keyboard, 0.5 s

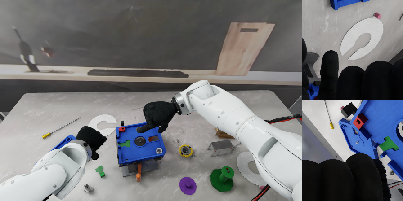R -5 538 409, -24 97 1, 96 24 17, 67, tips -23 -108 192, -6 -194 204, 2 -129 114, 45 -151 89, 21 -128 75. L -209 585 322, -1 100 4, -7 -4 100, 27, tips -23 143 204, -23 169 192, -16 130 115, -2 131 104, 11 127 97. Camera 711, 0 70 72, 100 -1 0

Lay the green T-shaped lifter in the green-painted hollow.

R> z2 L> f65 s36 k1 q30 j1 z3
